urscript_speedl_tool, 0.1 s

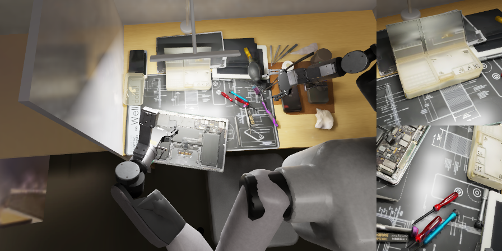R 287 737 370, -69 72 7, -21 -30 93, 70. L -84 752 234, 25 60 76, 95 -2 -30, 70. Camera 899, 0 96 29, 100 0 0

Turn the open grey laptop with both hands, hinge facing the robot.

speedl(in_tool([0.085, -0.024, 0.055, 0.10, 0.06, -0.34]), a=5) # right
rq_move(0) # right
speedl(in_tool([0.000, 0.000, 0.000, 0.00, 0.00, 0.00]), a=5) # left
rq_move(0) # left
